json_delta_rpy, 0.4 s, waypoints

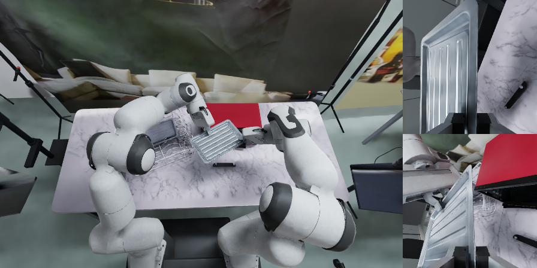R 400 -247 301, 15 84 -52, 21 -54 -82, 9. L 448 -90 288, -70 -39 -60, 52 29 -80, 11. Camera -113 -40 1241, 50 -2 -87, -4 -100 0

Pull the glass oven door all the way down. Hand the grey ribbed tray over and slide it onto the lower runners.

{"right": {"position": {"x": 1.5, "y": 2.3, "z": 1.5}, "rotation": {"roll": 0.4, "pitch": -0.1, "yaw": -0.2}, "grip": 0.00}, "left": {"position": {"x": 9.4, "y": 5.4, "z": 7.5}, "grip": 0.52}}
